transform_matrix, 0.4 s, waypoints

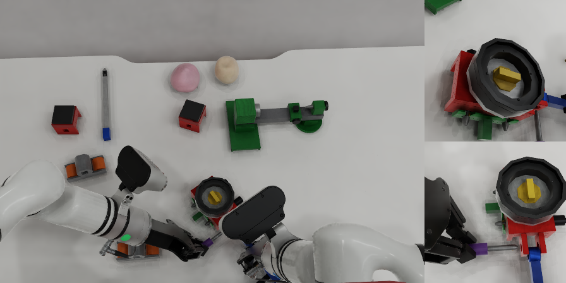R 259 -43 34, 29 19 -94, 56 -83 1, 10. L 268 53 34, -8 -66 -75, -73 -48 49, 12. Camera 95 37 796, 45 -2 -90, -5 -100 0
right matrix: 0.776 0.559 0.291 0.259 0.528 -0.829 0.185 -0.043 0.345 0.010 -0.939 0.034; gripper: 0.010
left matrix: 0.683 -0.726 -0.078 0.268 -0.584 -0.479 -0.656 0.053 0.439 0.494 -0.751 0.034; gripper: 0.012

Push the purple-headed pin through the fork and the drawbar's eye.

right matrix: 0.775 0.567 0.281 0.267 0.531 -0.824 0.197 -0.037 0.343 -0.003 -0.939 0.035; gripper: 0.000
left matrix: 0.684 -0.726 -0.077 0.268 -0.583 -0.479 -0.656 0.053 0.440 0.493 -0.751 0.034; gripper: 0.000
